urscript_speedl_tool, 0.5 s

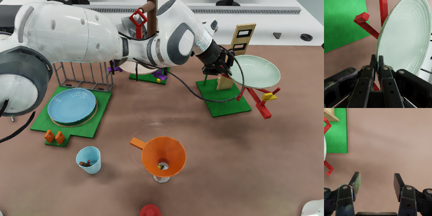R 594 387 622, -6 99 16, 97 2 24, 50. L 264 504 607, 70 71 6, 71 -70 6, 3. Camera 728, 2 76 65, 100 -3 0

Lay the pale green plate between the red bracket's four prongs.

speedl(in_tool([0.000, -0.001, 0.000, 0.00, 0.00, 0.00]), a=5) # right
rq_move(105) # right
speedl(in_tool([-0.001, -0.027, 0.029, 0.01, 0.00, 0.10]), a=5) # left
rq_move(255) # left
